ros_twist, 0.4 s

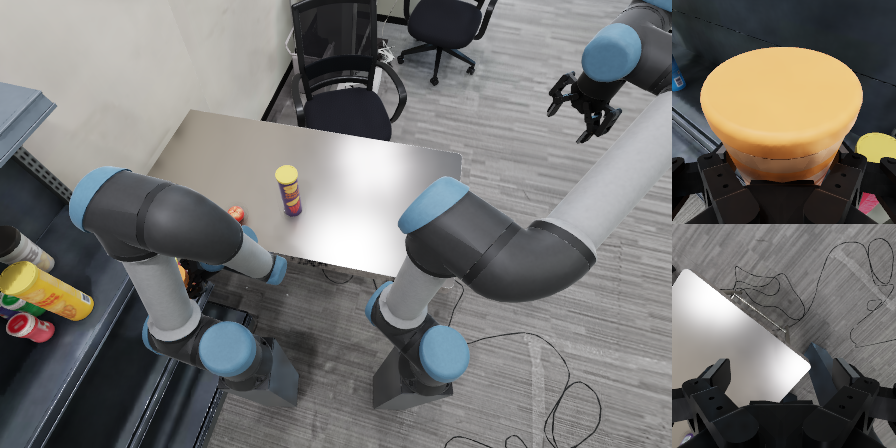R 452 -512 514, 0 0 -100, -88 -47 0, 85. L 225 496 36, -35 80 -49, 92 40 1, 68. Camera -160 -2 1124, 49 1 -87, 2 -100 0

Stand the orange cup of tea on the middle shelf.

right_twist: {linear: {x: 0.000, y: 0.000, z: 0.000}, angular: {x: 0.00, y: 0.00, z: 0.00}}
right_gripper: {position: 0.085}
left_twist: {linear: {x: -0.064, y: 0.157, z: -0.203}, angular: {x: 0.00, y: -0.01, z: -0.16}}
left_gripper: {position: 0.028}
